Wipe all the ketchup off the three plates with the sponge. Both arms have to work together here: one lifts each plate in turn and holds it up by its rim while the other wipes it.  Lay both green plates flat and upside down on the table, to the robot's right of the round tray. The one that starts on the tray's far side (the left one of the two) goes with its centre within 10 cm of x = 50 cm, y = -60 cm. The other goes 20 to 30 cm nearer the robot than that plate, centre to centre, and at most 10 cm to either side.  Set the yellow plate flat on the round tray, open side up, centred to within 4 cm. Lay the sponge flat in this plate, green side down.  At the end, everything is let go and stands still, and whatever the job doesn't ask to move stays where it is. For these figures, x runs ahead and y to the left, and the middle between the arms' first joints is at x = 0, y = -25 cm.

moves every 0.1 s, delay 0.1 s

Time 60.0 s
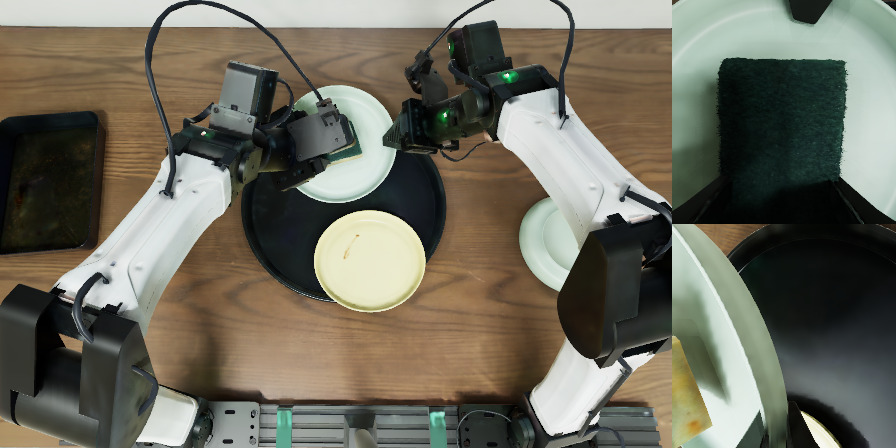C571 R517668338438577516578558522008 L489664331552576540534524409042

R507509505501502494493 L468474494504501498490
R506509504501502495493 L467473493506502498490
R505508504500502496493 L466478493506501499490
R503506502 L466482494506502500490
R501505501 L467486492505503500490
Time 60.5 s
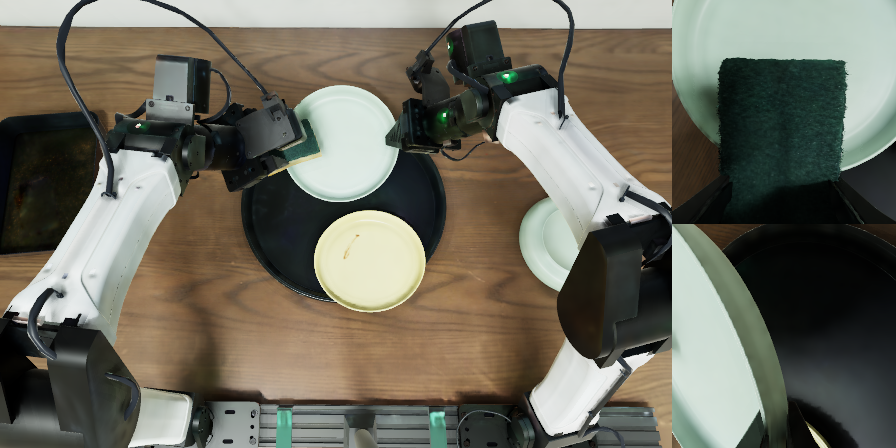C571 R518669339442580518581554522008 L476660330553575540536523410042

R500505500 L468487493505503500490
R499504500 L480486495506503500490
R499504500 L486485496506504500490
R499504500 L487485495505503500490
R499504500 L485486496505502501490
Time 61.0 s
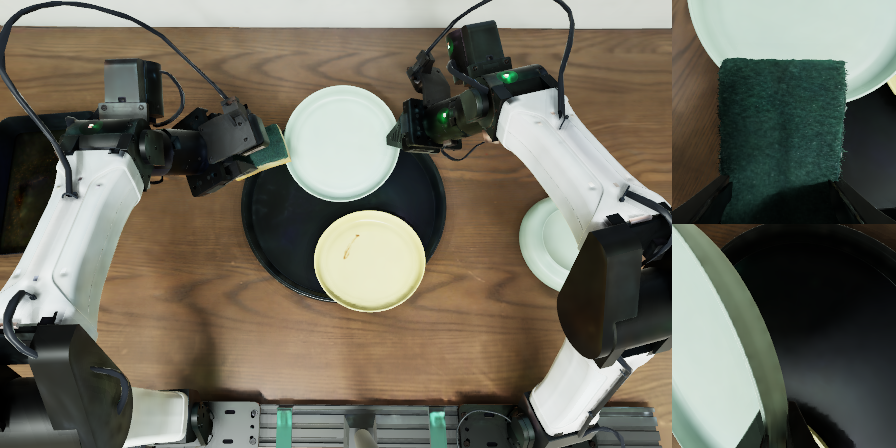C571 R519669339443580518582553522008 L465660328554575539535522409042

R499504500 L486487497505502501490
R499503500 L489488497505502501490
L491489498505501500490
L492490497504501500490
L492491496503501500490
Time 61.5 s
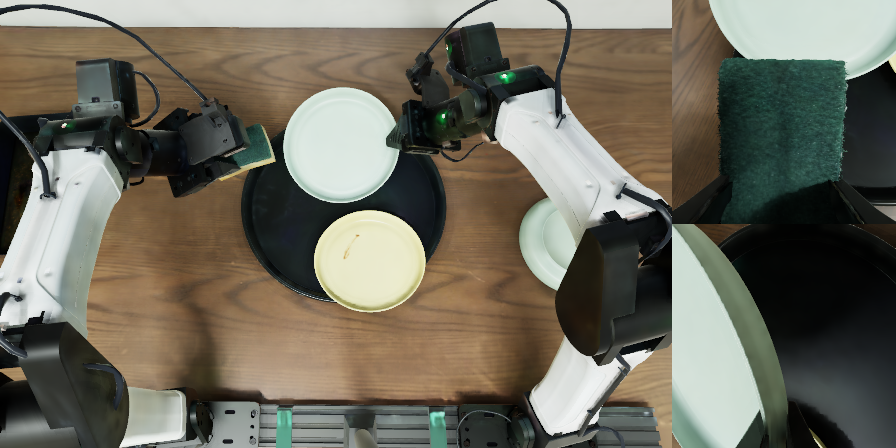C571 R519670339443580518582553521008 L459659327554574540534524409042

L492491496
L494491498503501501490
L497491498503501501490
L499492498
L499493498
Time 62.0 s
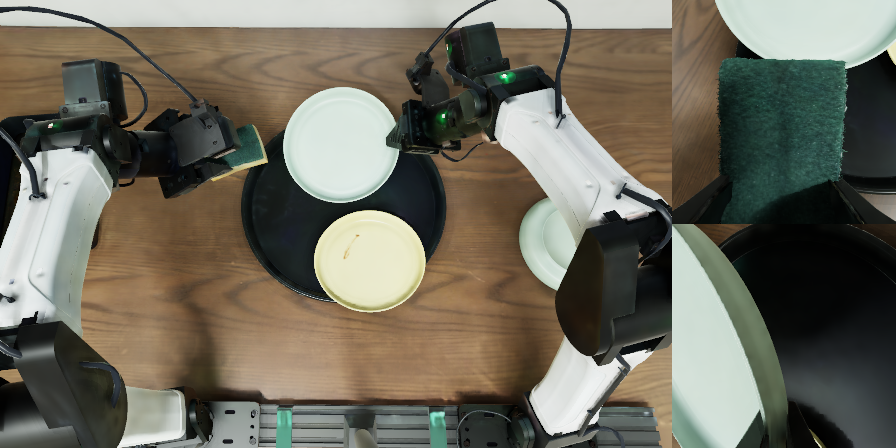C571 R519670339443580518582554521008 L457658327555574540533525409042

L499493498
L499493498
L500493499
L500493499
L500494499
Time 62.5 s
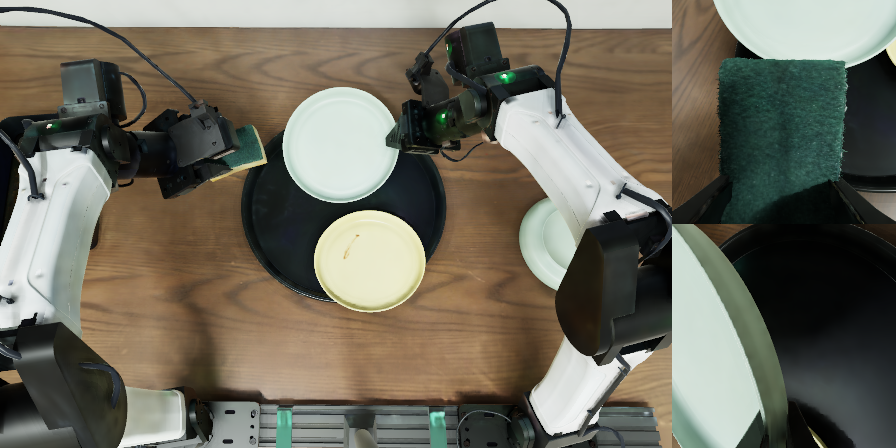C571 R518670339443580517581554521008 L457657327554573541533526409042

L500496499
hold
hold
hold
R513493504502500494493
R527487508503499489493
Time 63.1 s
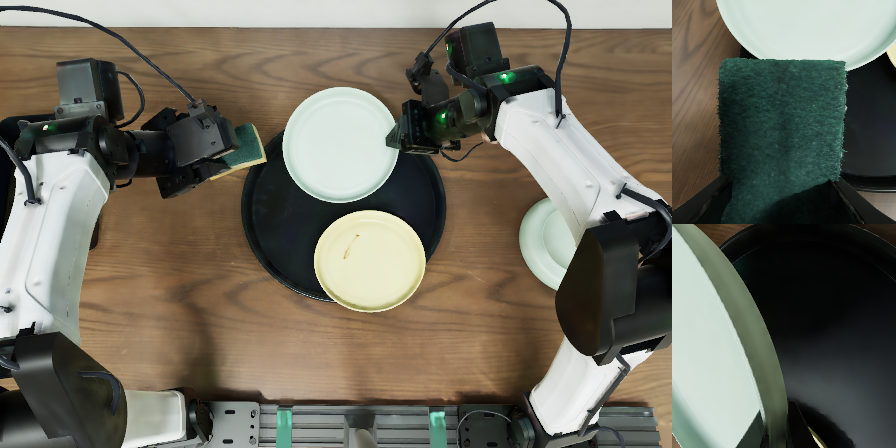C571 R519670339443580517582554521008 L457656326554573541533527409042

R536482512506499484493
R545481518509498481493
R549483517508498479493
R549486517508498479493
R549486516508498478493
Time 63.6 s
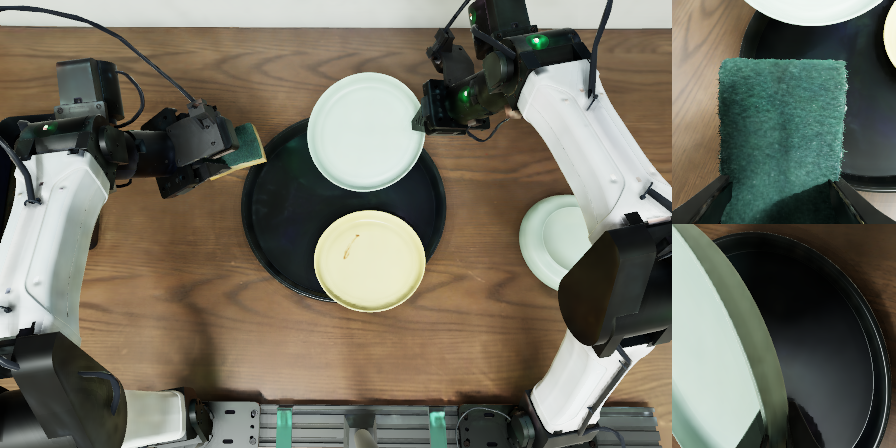C571 R531661343457588521589538524008 L457656326554573541533527409042

R551485515507497477493
R550485514507497477493
R551486515507497477493
R553487514507498476493
R548489512506498477493
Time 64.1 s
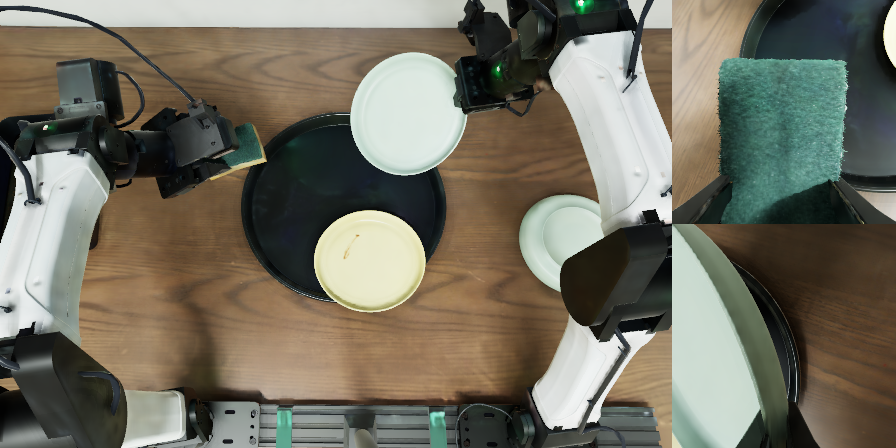C571 R546654349477593528595515528008 L457656326554573541533527409042

R550489511505498475493
R553489511505498474493
R547492509504498477493
R550493508504499475493
R553493509504499472493
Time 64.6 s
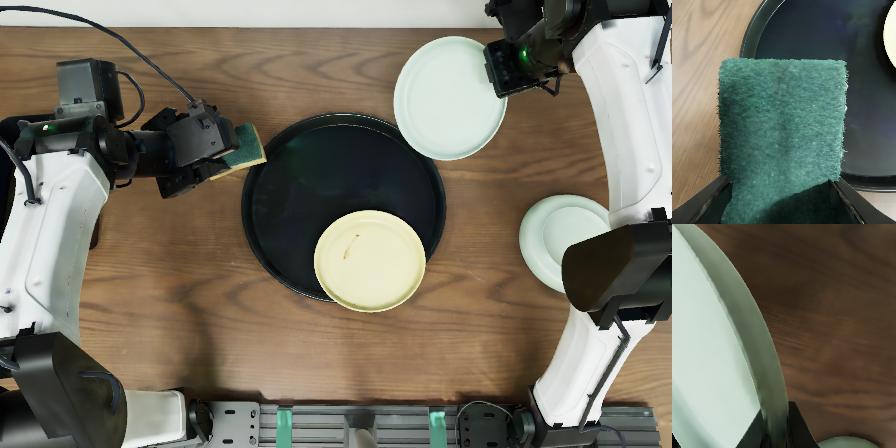C571 R559650354496594535595493531008 L457656326554573541533527409042

R543494506503499477493
R546495507504500475493
R548495508505500473493
R553499506504500470493
R556498501503500468493
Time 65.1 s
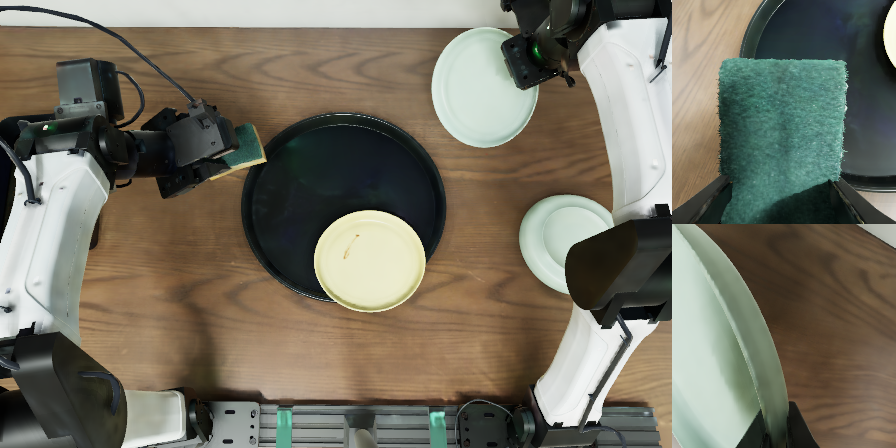C571 R572652361520588544588465531008 L457656326554573541533527409042

R557491498504500466493
R556485496505500466493
R555480494505501466493
R555481493505502466493
R551487491503502465493
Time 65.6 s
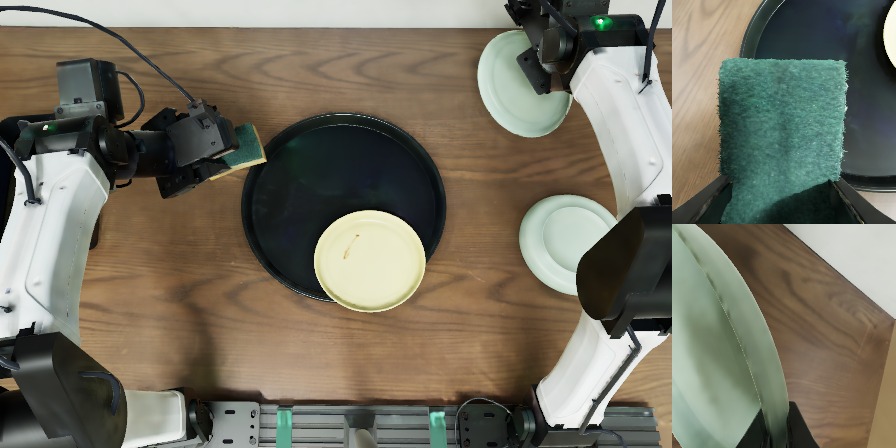C571 R587655367543573553573437527008 L457656326554573541533527409042

R547492488502503465493
R540499485500503466493
R535502483500504466493
R532505481499505466493
R529509480498505467493
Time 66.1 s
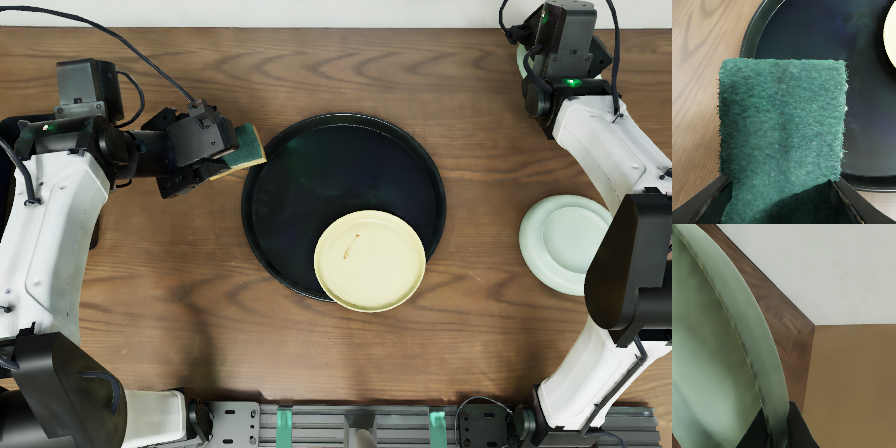C571 R599659372564540565541410514008 L457656326554573541533527409042

R523515479496507473493
R518526479493507478493
R510530477492508483493
R504527476494507485493
R500520477493507490514
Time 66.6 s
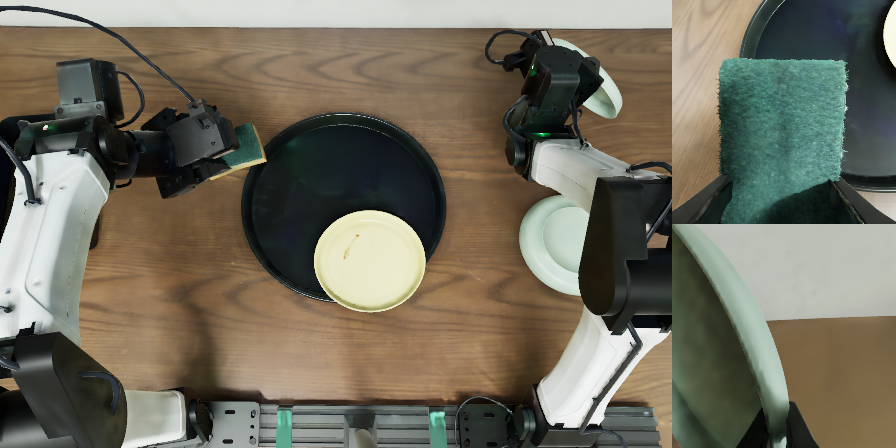C571 R603662370572518567520402505008 L457656326554573541533527409042

R497519479489507495500
R493522479488506500500
R492524477490506503490
R491525476493506506500
R491524476495506508504
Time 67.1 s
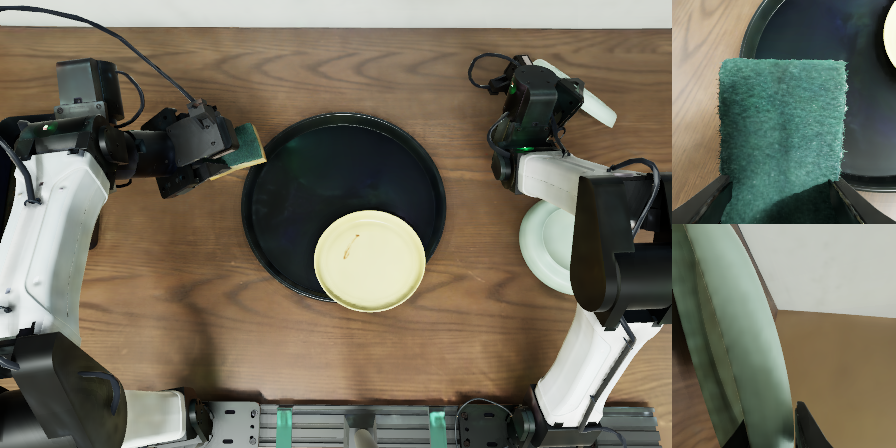C571 R599671365574525563519403517014 L457656326554573541533527409042

R490529476494505509515
R489532478495504508512
R494518484499504506500
R496519486498503505517
R498522487497503504517
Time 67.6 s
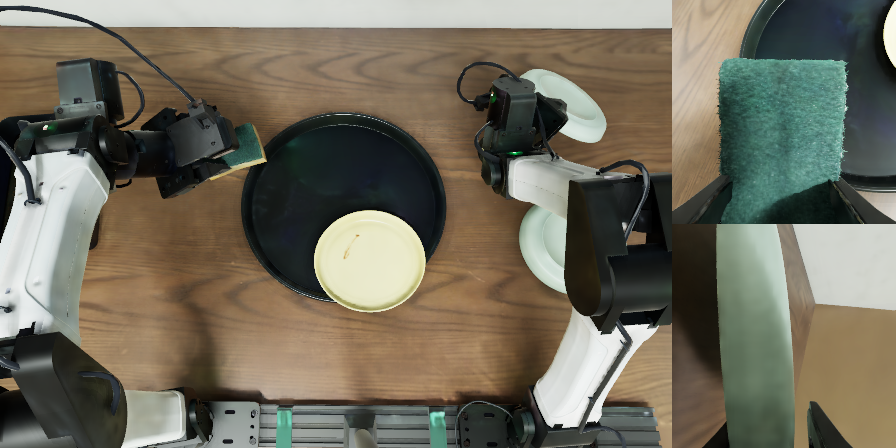C571 R594681360572537559528407523032 L457656326554573541533527409042

R498525487496503503508
R499522487496503502500
R501520487495503501516
R502517488496503501516
R502518489496502500508
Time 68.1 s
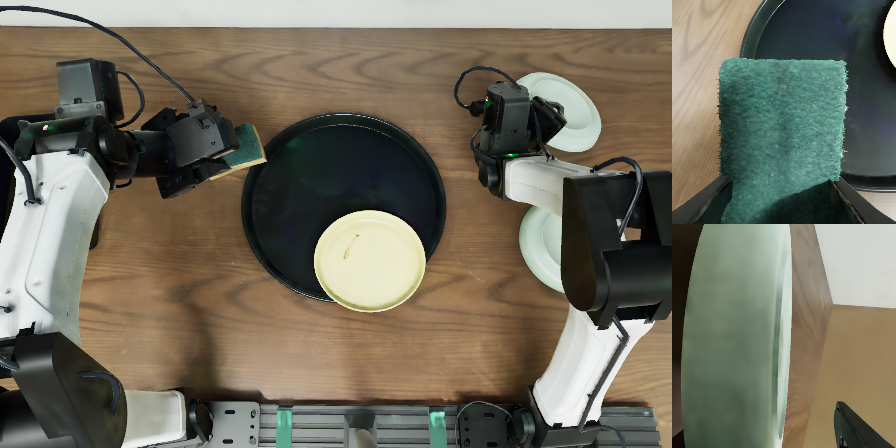C571 R593686359570541558533409525060 L457656326554573541533527409042

R502518489496502500500
R502515489496503500500
R503514489497503499510
R504515490497503499510
R504513490497503498505
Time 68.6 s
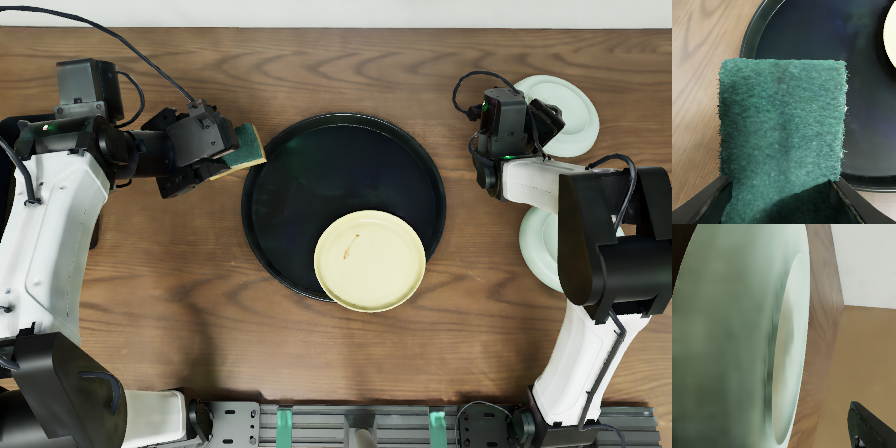C571 R593690359569544558535410526070 L457656326554573541533527409042

R504509490497503498500
R504505491498503498500
R504504491499503498500
R504504491499503498500
R504504491498503498500
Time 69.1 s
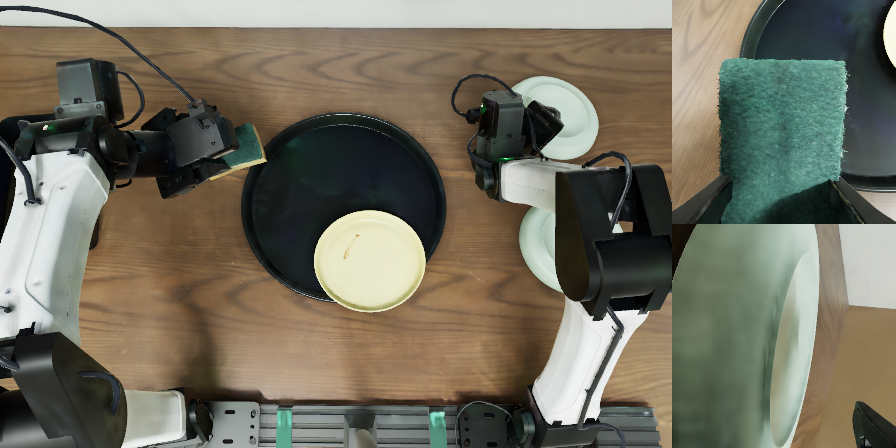C571 R593691359569544557535410527070 L457656326554573541533527409042

R504504491498503498500
R504503493498502498500
R503502494
R502501496
R501499498
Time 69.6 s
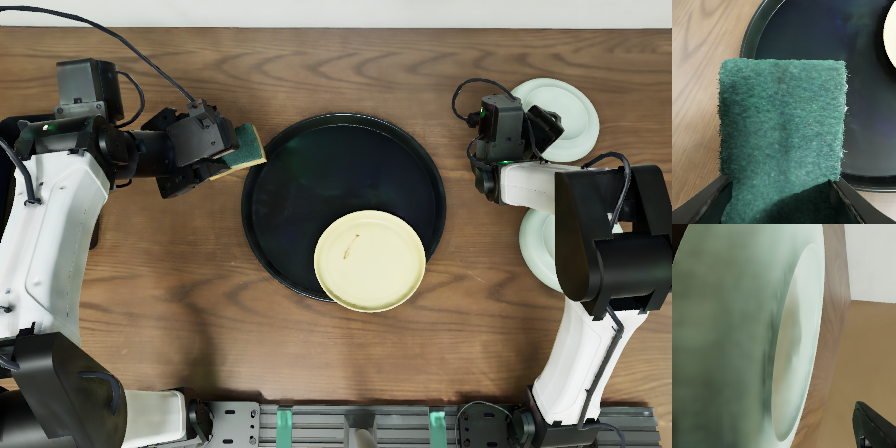C571 R593693357570544556534410528070 L457656326554573541533527409042

hold
hold
hold
hold
R496500498497500505500
R492500495493500510500
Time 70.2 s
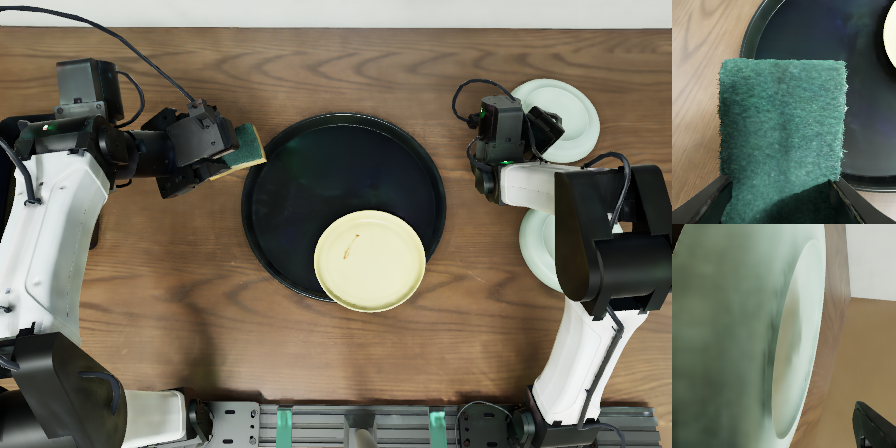C571 R594694356571545554534411530070 L457656326554573541533527409042

R484495494493500516500
R475495493493499521500
R468487495497499522500
R464479497500499522500
R464470492505504524500
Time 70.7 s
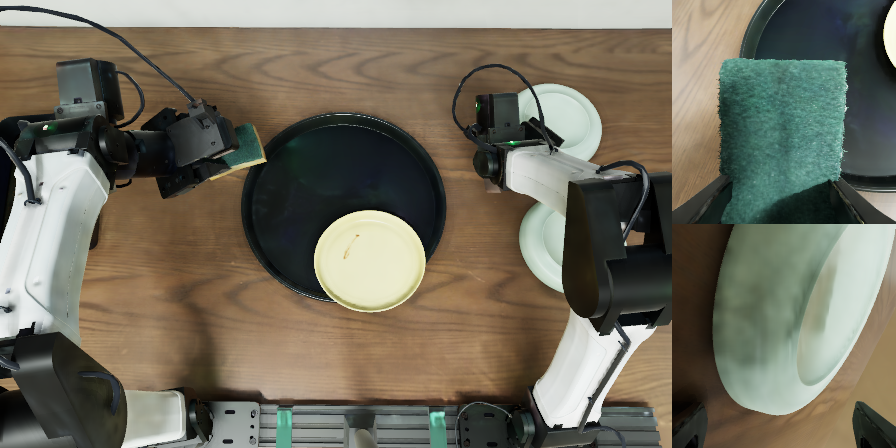C571 R590695346566565538546425548070 L457656326554573541533527409042

R467461488509510526500
R470454486512516527500
R470453486514518528500
R470457484513519528500
R469461481512519528500
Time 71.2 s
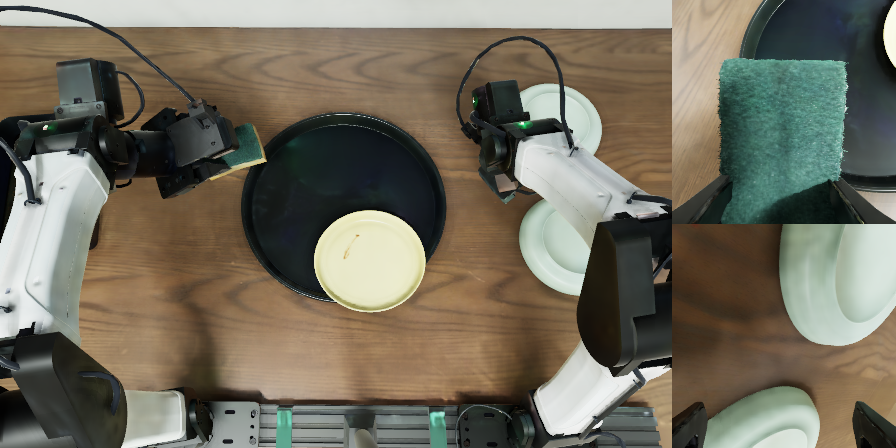C571 R580685333552581527569442543070 L457656326554573541533527409042

R469465480511519528500
R468468479510519528500
R467472478509520528500
R467476476508520528500
R467481474507519528500
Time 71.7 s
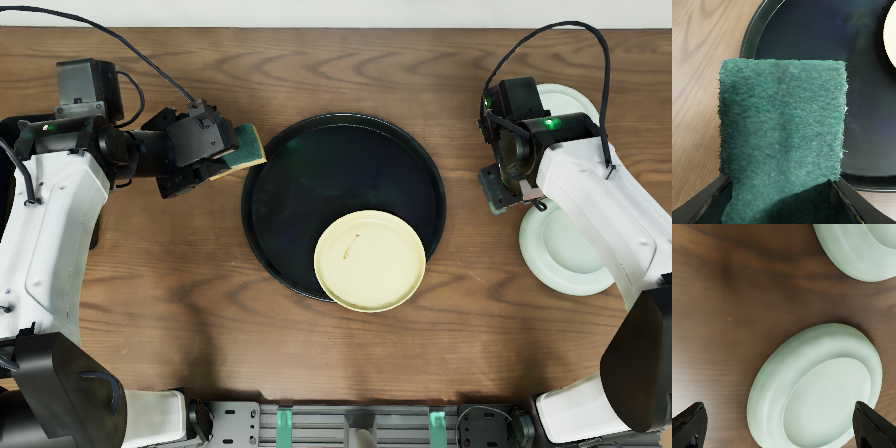C571 R570675319532593519592465519070 L457656326554573541533527409042

R468486469505519528500
R468493465502518528494
R467495465501518528494
R467496465501518528495
R467495464501518528500
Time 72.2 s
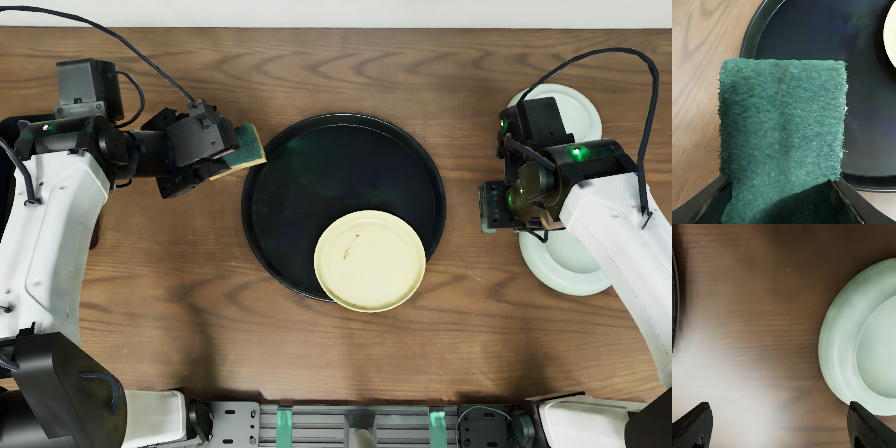C571 R562672305510598517599491495064 L457656326554573541533527409042

R467495464501518527500
R467494464500518527500
R467494465500518528500
R467494465500518528500
R467494466500517528494
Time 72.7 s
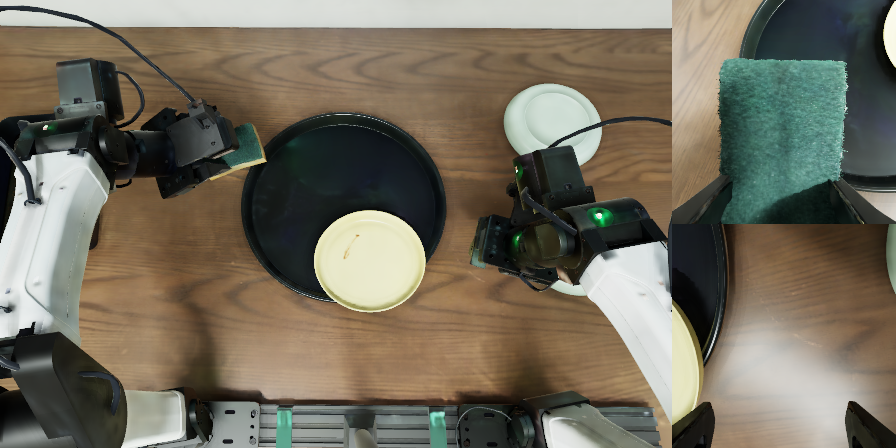C571 R554672290486598517594518472063 L457656326554573541533527409042

R466493467500517528494
R465500475499517529500
R465506483499516528500
R473506489497511522500
R477506494496508518500
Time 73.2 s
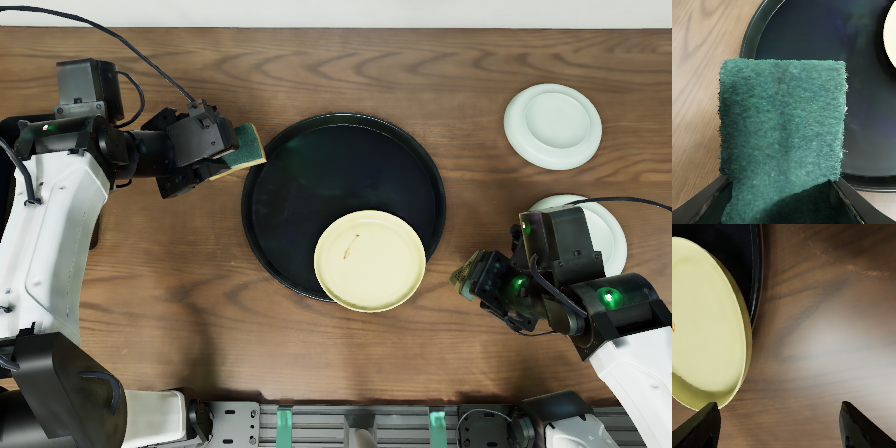C571 R545675281466591523580541456057 L457656326554573541533527409042

R480505501499506515500
R481506501499504513500
R483505500498503512500
R485503501499502511500
R487503500499501510500
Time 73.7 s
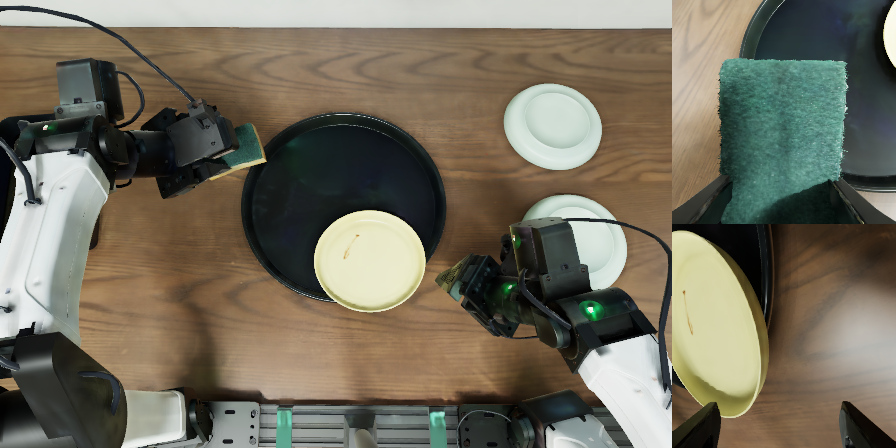C571 R540679282456586526569551449057 L457656326554573541533527409042

R487503499499501509500
R487503500499501508500
R487503500499501508500
R490501499498500507500
R492499498499499506500
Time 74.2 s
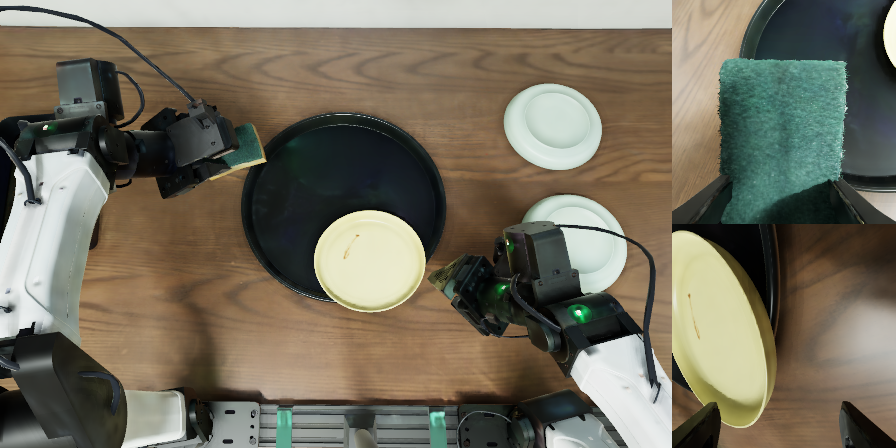C571 R538682282452584527565554447057 L457656326554573541533527409042

R492496499500498505500
R493496500500498505500
R493495500500498505500
R493495500501498505500
R494495501501499504500
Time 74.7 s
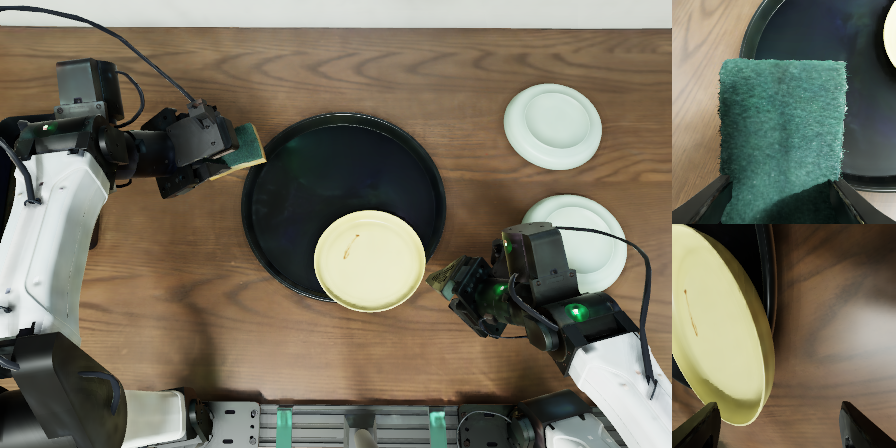C571 R537682282450583526564555446057 L457656326554573541533527409042

R497497500
R499498500
hold
hold
hold
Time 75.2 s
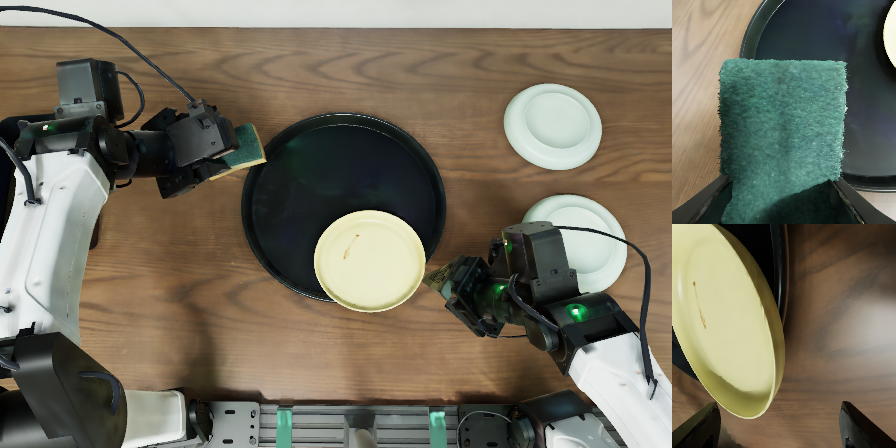C571 R536681282448581525563557447057 L457656326554573541533527409042

hold
hold
hold
R494512503502500500500
R489521505503500500500
R492523500
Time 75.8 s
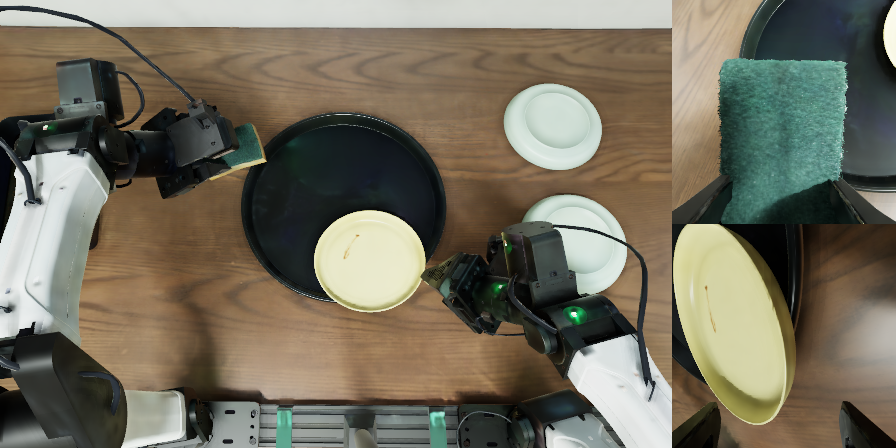C571 R533683284445578530562562451057 L457656326554573541533527409042

R495524499497502497495
R495520503498502497495
R496519503497502496500
R498518502497503496486
R499515503498503497486
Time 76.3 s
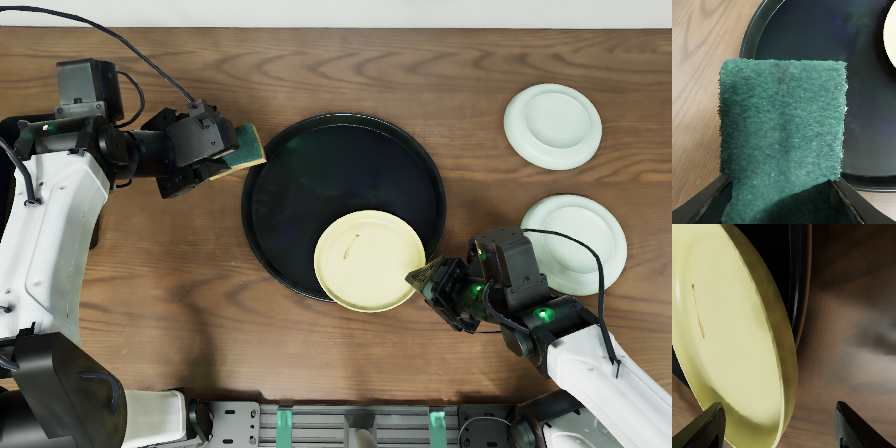C571 R529689285445578528562561451049 L457656326554573541533527409042

R500514502498502497493
R500513502498502497500
R499511502498501497488
R498511502499501496488
R498510503499502496494
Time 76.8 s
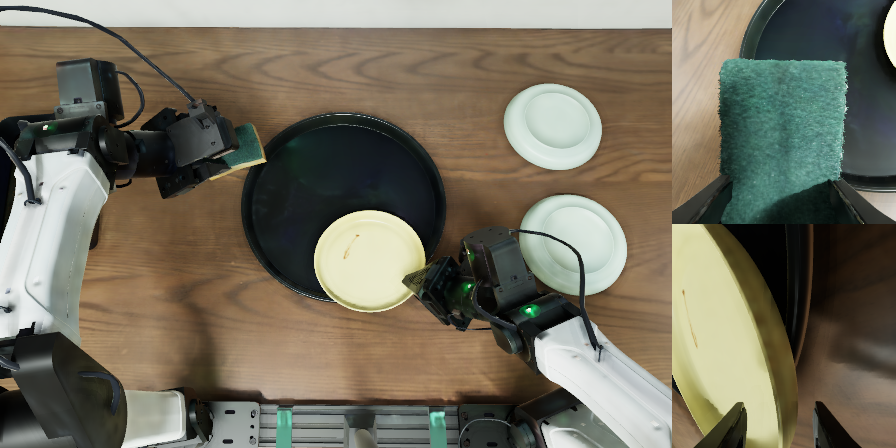C571 R527692286445579528561561450030 L457656326554573541533527409042

R501508502499502497500
R503507501499502497500
R504506501499502497500
R504506501499501497500
R504506501499501497500
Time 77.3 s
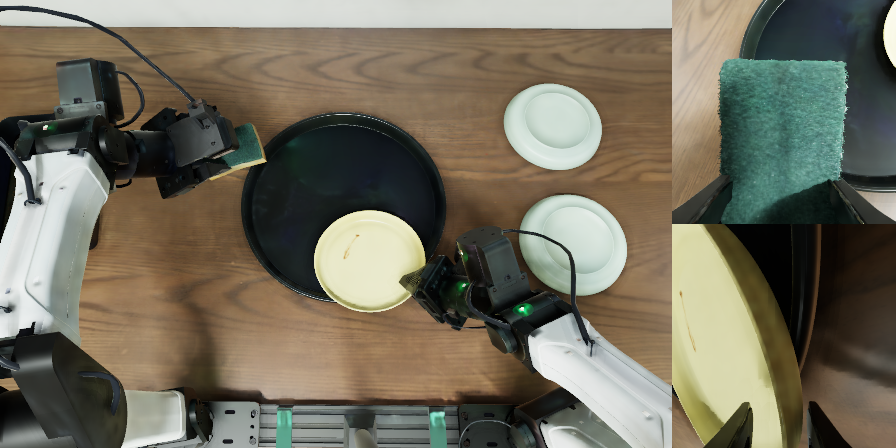C571 R526693286445579528561561450027 L457656326554573541533527409042

R504505501499501497500
R503503501
R502502501
hold
hold
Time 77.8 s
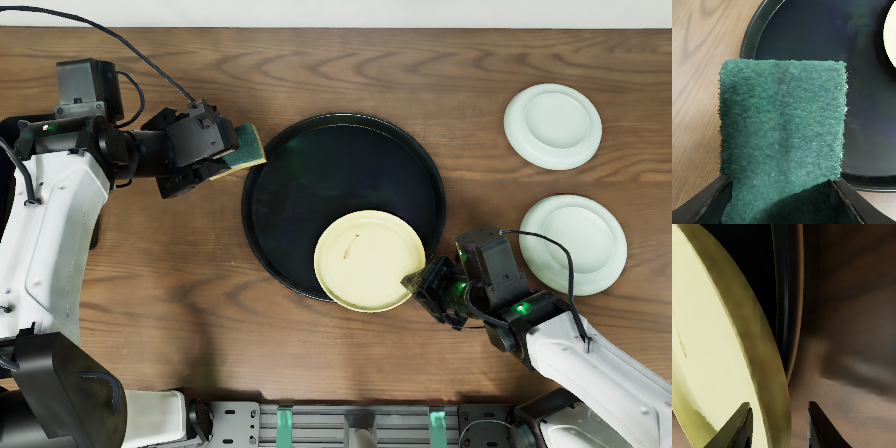C571 R527694286447580528562559448027 L457656326554573541533527409042

hold
hold
R499499500500500500474
R499499500500500500474
R500499500500500500492
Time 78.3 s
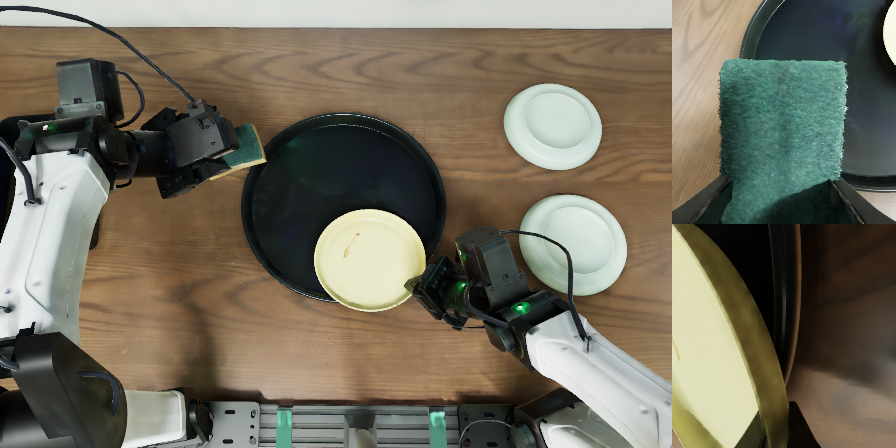C571 R527695286448580528562559448009 L457656326554573541533527409042

R500499500500500500492
R500499500500500500492
R501489500 L512499496500506502490
R502478499 L524498492501512504490
R502465503503499501492 L533497490503517506490
R500455511507497502492 L538493491505520507490
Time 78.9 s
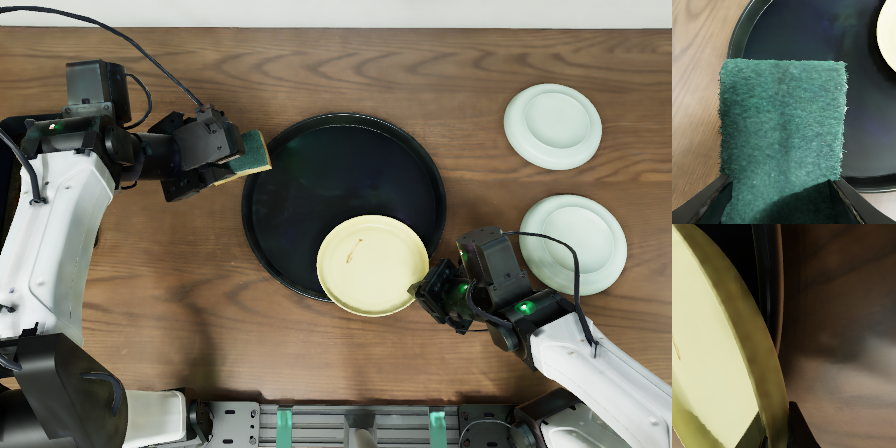C571 R529692283450584523564553445009 L462657323556575535525525406042

R495455529514491502492 L536491492506520508490
R493461542518486502492 L534488494507519508490
R494474534515486501492 L524490499506514506490
R494480532515483500493 L524491498506514506490
R492479536517481500493 L527493497505515507490
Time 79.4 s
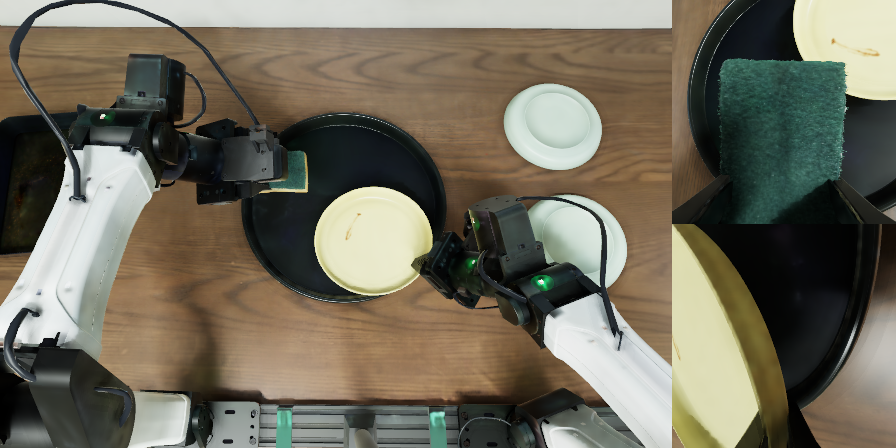C571 R529681293449581529570559459009 L474655319558578524502528404042

R492480532515484501493 L523494498504513505490
R491478533516483501493 L525496500504513505490
R492478533516483501493 L524499500503513506490
R493479533515484501493 L526499499503513506490
R493481528514485502493 L523502503503509504490
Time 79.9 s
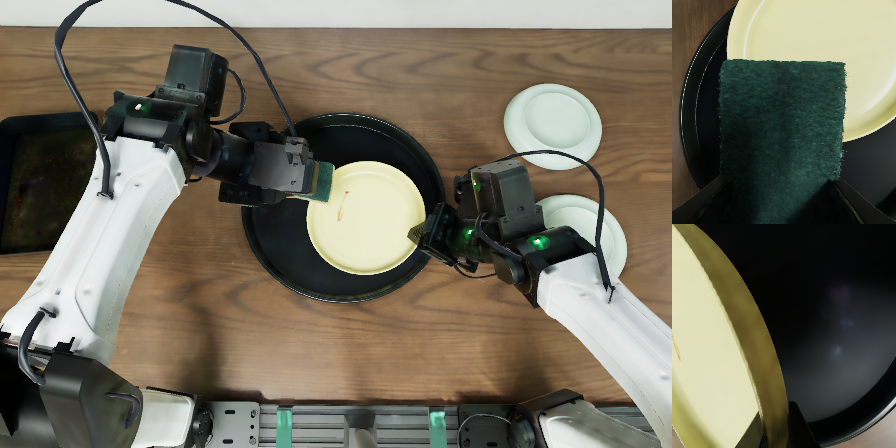C571 R527677304446578531576561478009 L484654316557581517485530406042

R494483524512487502493 L520504507503505503490
R494484521511489502493 L518505509502503502490
R495484518510490503493 L517505509
R495485516509492503493 L515503509
R496485515508493503493 L513502509501501501490
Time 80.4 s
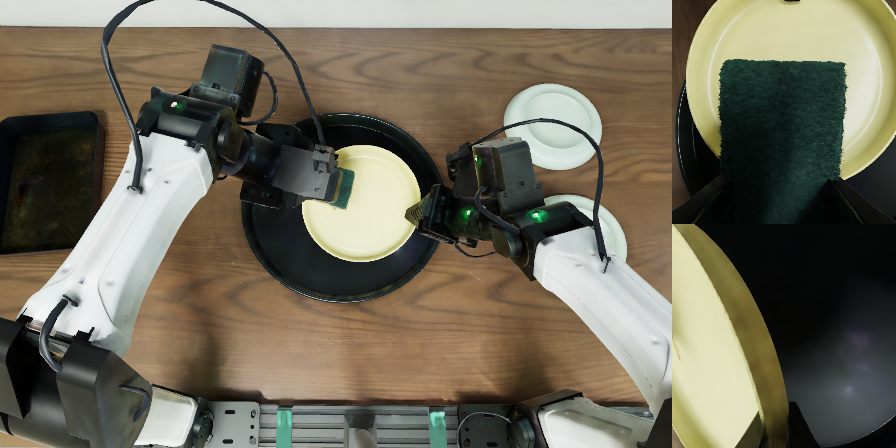C571 R526675311444576531579561493009 L490656316556582514477532408042

R495486515507493503493 L513502509
R496486515507494503493 L513502510
R496487514507494503493 L514502509
R497488511506495503493 L511501508
R497488509505496504493 L508500507
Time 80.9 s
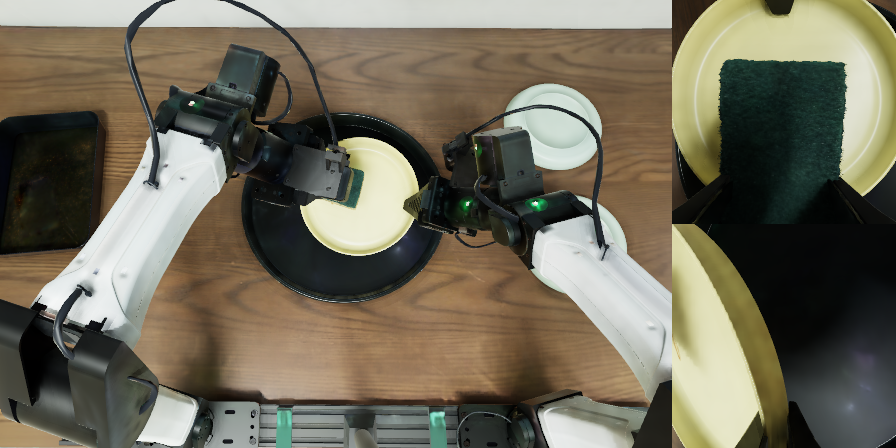C571 R525674314442575532580561500009 L494657316556582513476531408042

R498489508504497504493 L506499507
R498489508504497504493 L506499507
R497489508504497504493 L506499507
R497489507504497504493 L506499507
R497491506503498503493 L505499505
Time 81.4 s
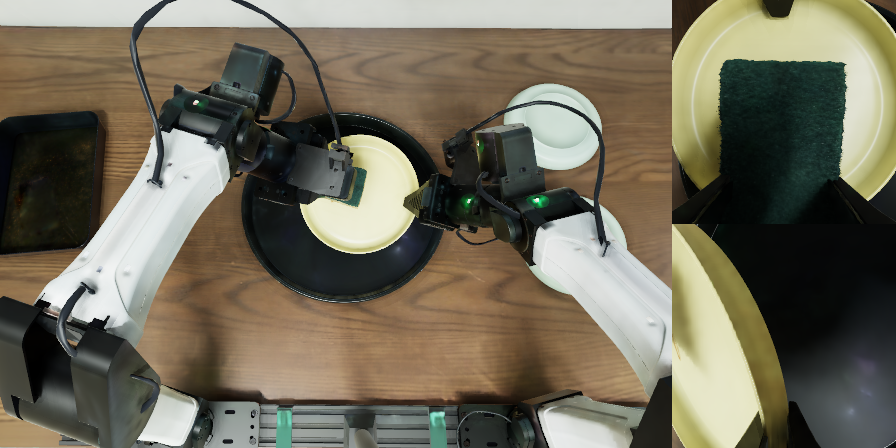C571 R525672315441574532578562503009 L495657317555582514476532408042

R498495503502498502493 L503500503
R499497502 L501499502
hold
hold
hold
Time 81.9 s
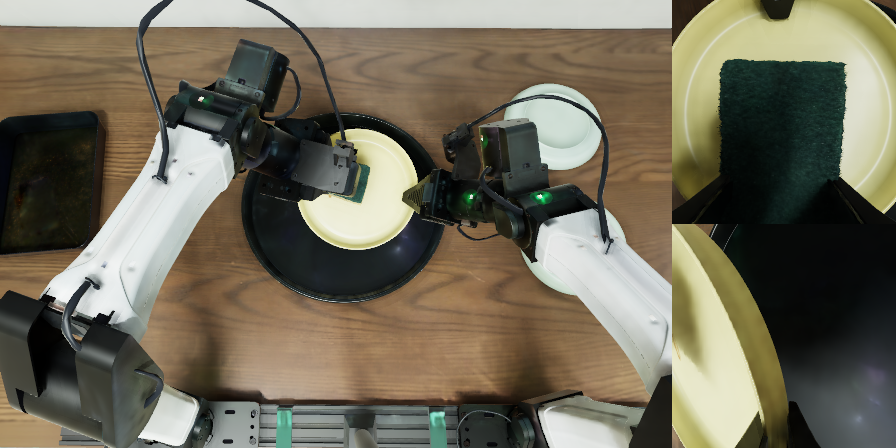C571 R524671316439572532577563505009 L495657318555582515476532408042

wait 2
L504513493504500500490
L507525487509500499490
L502534481507500500490
L496528484506499500490
L491521493508499499490
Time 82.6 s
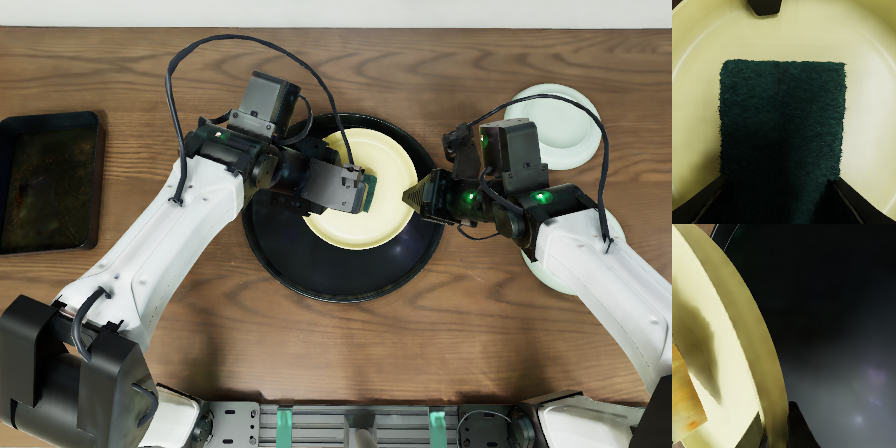C571 R524671316439572532577563505009 L499665318557579522476542412042

L488521493509499499490
R499498499 L488515499505499500490
R497496498 L488510504501498503490
R496496497 L498506514495498504490
R496496497 L508503524492499505490
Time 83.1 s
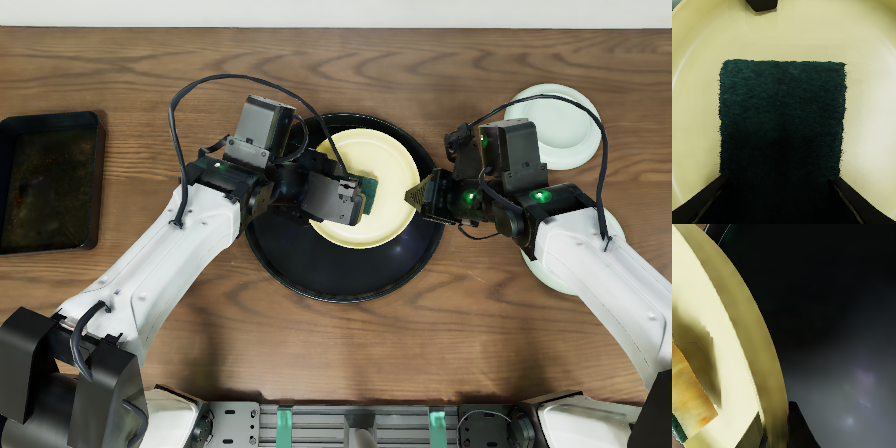C571 R525672316441573533579562504009 L499668318561574528477550417042

R496496497 L514502529487499507490
R495496496 L514501528483498508490
R494496496500498503493 L504502516481498508490
R495496496 L494503505481498508490
R495496497 L486506496485498506490
